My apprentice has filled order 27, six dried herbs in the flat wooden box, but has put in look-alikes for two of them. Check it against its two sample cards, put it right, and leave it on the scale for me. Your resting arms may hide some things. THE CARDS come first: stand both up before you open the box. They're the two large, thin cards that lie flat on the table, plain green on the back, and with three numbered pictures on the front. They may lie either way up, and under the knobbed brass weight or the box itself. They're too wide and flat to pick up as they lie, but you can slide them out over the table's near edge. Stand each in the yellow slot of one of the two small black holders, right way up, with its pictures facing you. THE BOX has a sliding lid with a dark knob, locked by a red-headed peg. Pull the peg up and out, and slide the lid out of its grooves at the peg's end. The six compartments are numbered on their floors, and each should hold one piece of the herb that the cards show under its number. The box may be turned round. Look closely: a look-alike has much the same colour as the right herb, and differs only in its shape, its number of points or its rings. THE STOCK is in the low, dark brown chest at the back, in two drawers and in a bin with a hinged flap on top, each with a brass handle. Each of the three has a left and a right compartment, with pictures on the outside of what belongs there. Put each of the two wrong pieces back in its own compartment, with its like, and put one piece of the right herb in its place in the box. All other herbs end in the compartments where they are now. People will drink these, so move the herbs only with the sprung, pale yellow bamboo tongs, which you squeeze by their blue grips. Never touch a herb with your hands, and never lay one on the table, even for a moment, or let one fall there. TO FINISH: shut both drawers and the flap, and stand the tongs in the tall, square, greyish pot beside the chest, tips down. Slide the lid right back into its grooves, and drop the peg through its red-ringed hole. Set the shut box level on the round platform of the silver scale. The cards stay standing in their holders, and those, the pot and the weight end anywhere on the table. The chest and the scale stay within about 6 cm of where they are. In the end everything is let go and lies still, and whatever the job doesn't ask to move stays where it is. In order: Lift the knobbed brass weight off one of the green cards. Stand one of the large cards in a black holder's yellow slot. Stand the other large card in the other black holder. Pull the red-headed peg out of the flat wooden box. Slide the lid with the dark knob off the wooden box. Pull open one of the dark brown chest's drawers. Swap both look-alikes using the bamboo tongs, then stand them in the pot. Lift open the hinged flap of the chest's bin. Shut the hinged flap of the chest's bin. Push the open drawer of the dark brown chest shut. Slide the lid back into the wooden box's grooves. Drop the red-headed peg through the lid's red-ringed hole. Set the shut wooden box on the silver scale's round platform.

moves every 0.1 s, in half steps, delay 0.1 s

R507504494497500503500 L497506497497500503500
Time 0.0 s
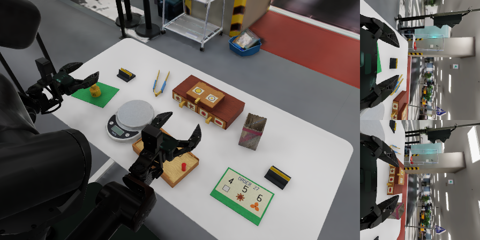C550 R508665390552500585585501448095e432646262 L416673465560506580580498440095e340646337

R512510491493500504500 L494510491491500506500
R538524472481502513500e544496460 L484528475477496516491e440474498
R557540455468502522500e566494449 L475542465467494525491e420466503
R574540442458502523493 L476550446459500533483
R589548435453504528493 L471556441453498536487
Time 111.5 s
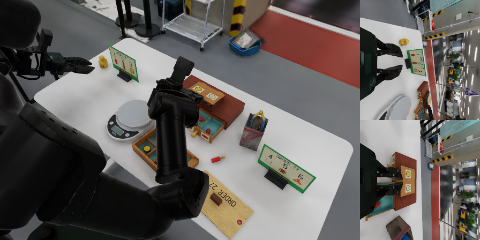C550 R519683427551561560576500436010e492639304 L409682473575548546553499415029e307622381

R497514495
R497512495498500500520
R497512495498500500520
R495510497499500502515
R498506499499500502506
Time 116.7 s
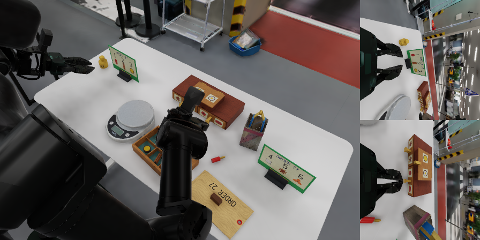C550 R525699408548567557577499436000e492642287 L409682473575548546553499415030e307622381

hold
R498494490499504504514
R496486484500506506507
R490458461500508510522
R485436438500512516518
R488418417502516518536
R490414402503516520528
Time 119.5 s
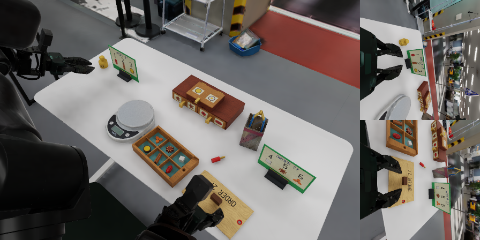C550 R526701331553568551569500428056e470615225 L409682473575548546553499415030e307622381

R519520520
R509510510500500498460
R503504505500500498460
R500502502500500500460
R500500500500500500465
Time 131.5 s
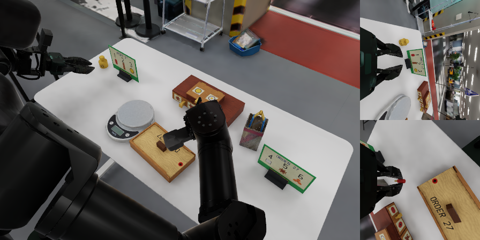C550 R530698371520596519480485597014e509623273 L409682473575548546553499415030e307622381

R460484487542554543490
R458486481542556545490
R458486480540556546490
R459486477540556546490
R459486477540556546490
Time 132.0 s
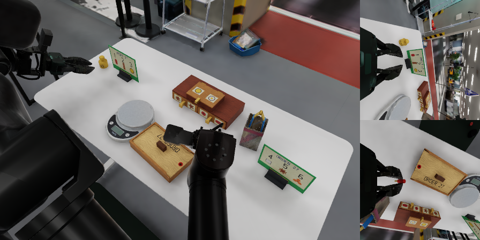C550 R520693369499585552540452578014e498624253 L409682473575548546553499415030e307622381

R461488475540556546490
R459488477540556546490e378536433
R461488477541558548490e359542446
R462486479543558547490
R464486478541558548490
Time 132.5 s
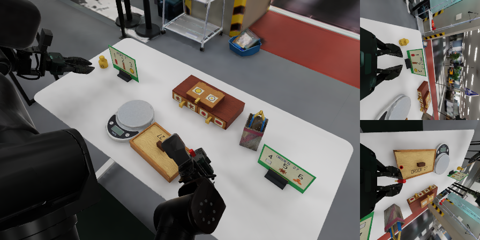C550 R510688366504558581588459525014e470630239 L409682473575548546553499415030e307622381

R462486479541558548490
R465486482540554544490
R465488482537550542490
R476498485526538531490
R482508492518524522490e474490496
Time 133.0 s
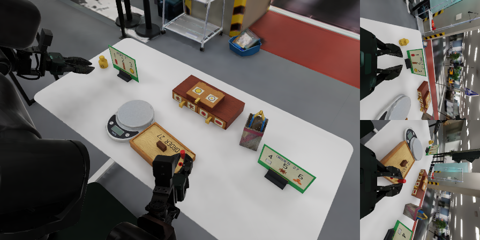C550 R501684362527534590596494473014e440632237 L409682473575548546553499415030e307622381

R491516498509512512490e519494487
R492526500
R497516503
R502504501e512502499
R502498501e509498496
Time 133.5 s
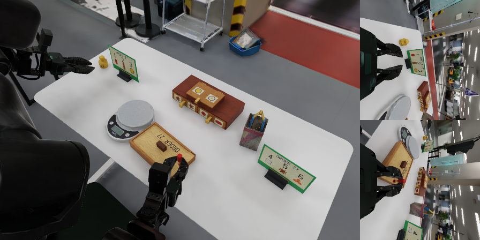C550 R501688362530532590595499468014e438632237 L409682473575548546553499415030e307622381

hold
hold
hold
hold
R500506500
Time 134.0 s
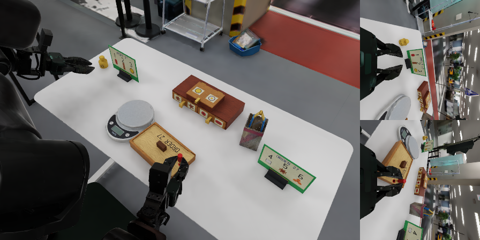C550 R501687362530532590595500468014e440632236 L409682473575548546553499415030e307622381

R500512500
R502516501
R503514505e526504498
R502512508e530502497
R498510507
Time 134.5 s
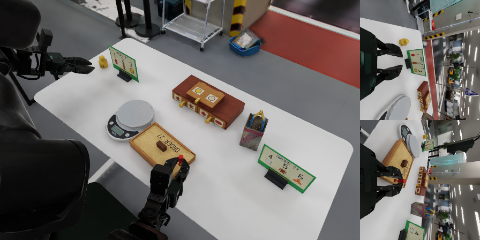C550 R501690363530532590595500468014e442633237 L409682473575548546553499415030e307622381

R499512502
R500516500
R500520498
R498520499e513504503
R498512500e514502499
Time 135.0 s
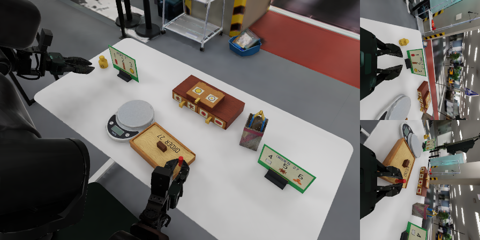C550 R501694363530532590595500468014e444634238 L409682473575548546553499415030e307622381

R500506500
hold
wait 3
R500500500500500500524
R500500500500500500524
R500500500500500500521
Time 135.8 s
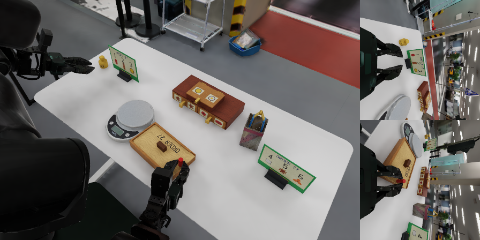C550 R501695363530532590595500468029e445634238 L409682473575548546553499415030e307622381

R500500500500500500509
hold
hold
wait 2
R496494491
R493488481
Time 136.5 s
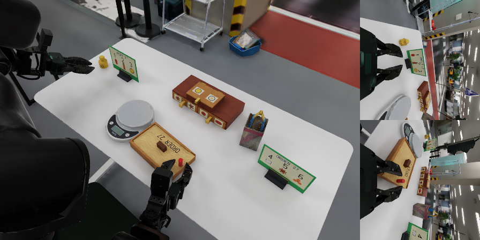C550 R501694363530532590595500468037e445632236 L409682473575548546553499415030e307622381

R485480473496502501506
R480472468492504502506
R464474495484514510519
R452482522476524518517
R437482553481538523514
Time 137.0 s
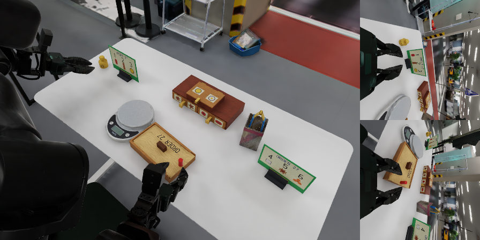C550 R494691360536546581591503458053e438630236 L409682473575548546553499415030e307622381

R438490565486550526507e428554584
R435492570482542521500e453564600
R441488568476528510500
R462484553483514504500
R479484538490506502500
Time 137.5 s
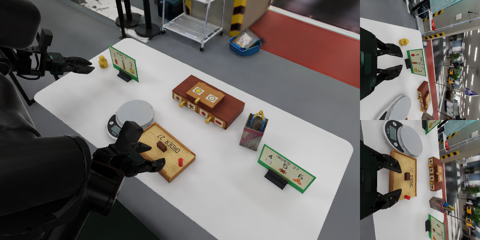C550 R480691373552566555571502430059e426641254 L409682473575548546553499415030e307622381

R497494513494504500500e515518525
R496496509e516510506
hold
hold
hold
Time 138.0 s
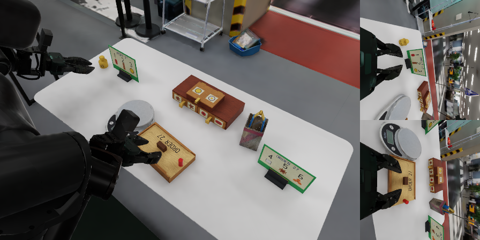C550 R480691374553567552570500429059e427644261 L409682473575548546553499415030e307622381

R505506505
R511512510
R522526521e541520515
R532536529e557526521
R534530522
R524518515
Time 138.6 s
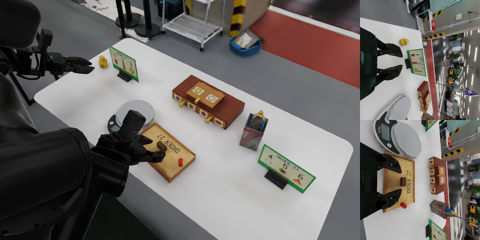C550 R484697379553567552570500429059e434647263 L409682473575548546553499415030e307622381

R510510508500500500460e535508502
R507504502500500500460e542506494
R504500501500498498460
R500498502500500498465
R500498500500500500465
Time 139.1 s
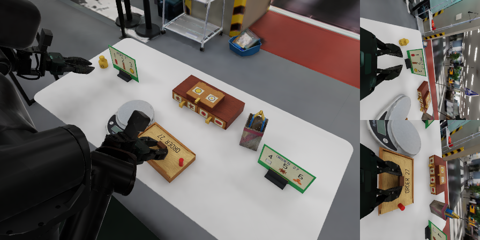C550 R486698380553567552570500429036e440648264 L409682473575548546553499415030e307622381

R500500500500500500465
hold
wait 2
R502488500
R502476500
R502442501e525504502
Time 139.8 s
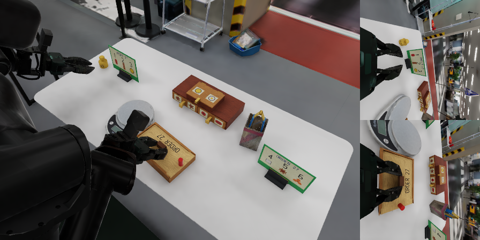C550 R485697380553568551570499429036e441649265 L409682473575548546553499415030e307622381

R503416503e531508509
R498416525505490497490
R483434541504480499490
R461458574502464500490
R445466602504450499490e592516570
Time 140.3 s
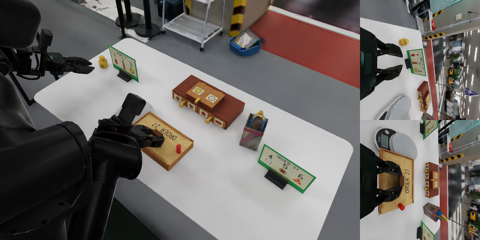C550 R481682387544568558580499440036e448651272 L409682473575548546553499415030e307622381

R428482617504452499490e595510586
R431490620503458495490
R420502619502466500490
R423506612500476500490
R447518577500486500490e531490567
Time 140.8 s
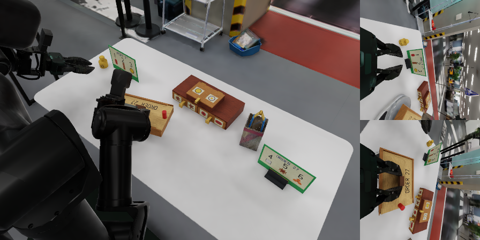C550 R461682415522568570595500470036e462652291 L409682473575548546553499415030e307622381

R470526547502492500490e541490531
R494534516
R495524505
R500510502
R502504501e528494503
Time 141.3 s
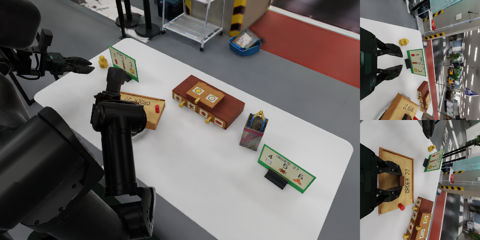C550 R457688421519567571596501473036e467651298 L409682473575548546553499415030e307622381

R502504501500500498525e534492504
R502504500500498498525
R500502500500498500522
R498502499500498500510
hold
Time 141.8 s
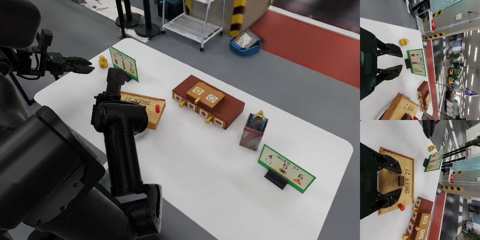C550 R457688421519567572597500474059e471650298 L409682473575548546553499415030e307622381

hold
hold
hold
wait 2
R497494495
R496488491
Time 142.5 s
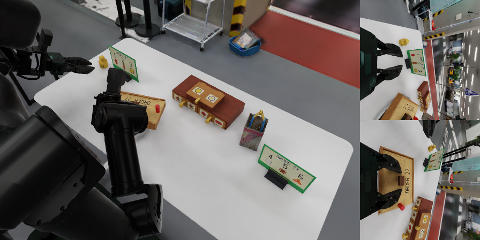C550 R458688421520567572596499474059e471650298 L409682473575548546553499415030e307622381

R492468477
R493452463
R489426455e509498487
R487410450e505498497
R494412460
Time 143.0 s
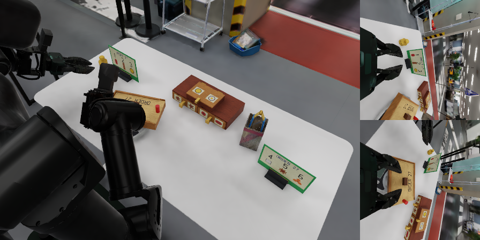C550 R455674411520568571597499474059e471650296 L409682473575548546553499415030e307622381

R495426470
R495456481
R498474490e520494505
R500490494e528492503
R502496500
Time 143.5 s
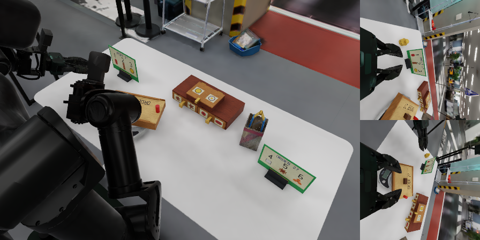C550 R453663406520567571596500474059e470650297 L409682473575548546553499415030e307622381

hold
hold
hold
hold
hold
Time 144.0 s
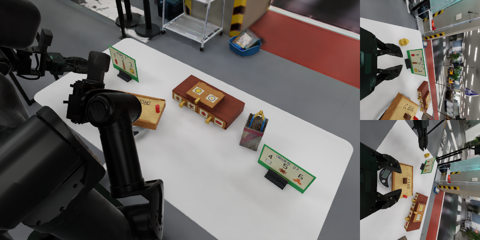C550 R454663406520567572597500474059e472650297 L409682473575548546553499415030e307622381

hold
hold
hold
hold
hold
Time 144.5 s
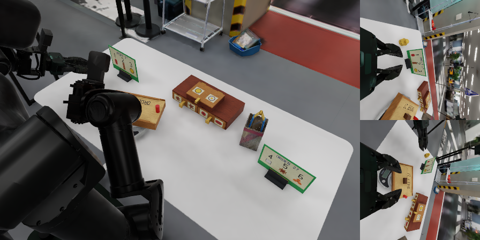C550 R454663406520567572597500474059e472650297 L409682473575548546553499415030e307622381

hold
hold
hold
hold
hold
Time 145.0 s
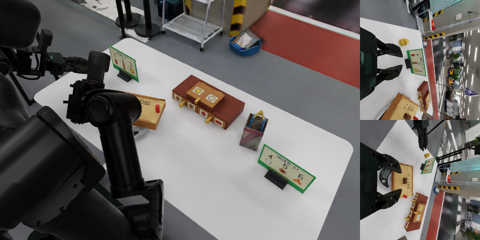C550 R454663406520567572597500474059e472650297 L409682473575548546553499415030e307622381

done
